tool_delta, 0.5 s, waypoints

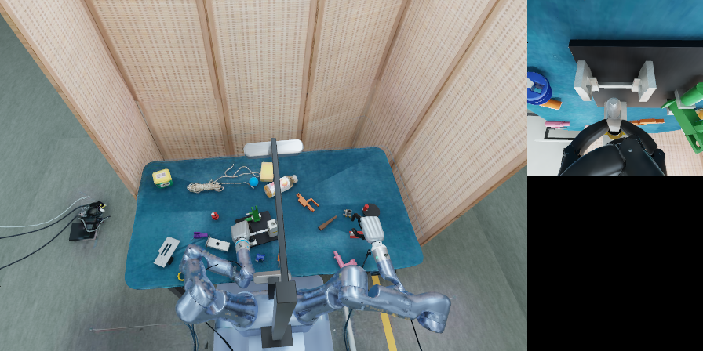R 370 1212 524, -74 59 32, -5 -52 85, 29, tips -31 99 112, -51 121 134, -52 87 95, -55 85 65, -70 83 53. L -67 1346 536, 68 70 20, -29 1 96, 9, tips 18 102 108, 43 107 134, 38 76 82, 48 74 63, 62 70 51. Camera 1406, -1 84 54, 100 1 0

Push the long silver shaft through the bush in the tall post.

R501501500500500500505t501500499i500499500 L491501506499499501491i500500500l500500500
